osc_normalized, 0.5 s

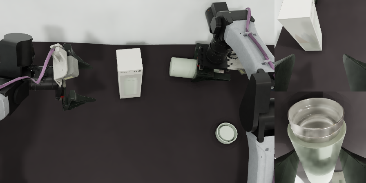R 463 -221 26, -2 1 -100, -99 12 2, 69. L 348 97 161, 17 -94 -29, -98 -14 -13, 86. Camera 5 -3 849, 42 -3 -91, -1 -100 3

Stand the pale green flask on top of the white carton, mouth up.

[0.002, 0.004, 0.002, 0.004, -0.001, 0.000, 0.56, 0.002, 0.001, 0.000, 0.000, 0.000, 0.000, -1.00]
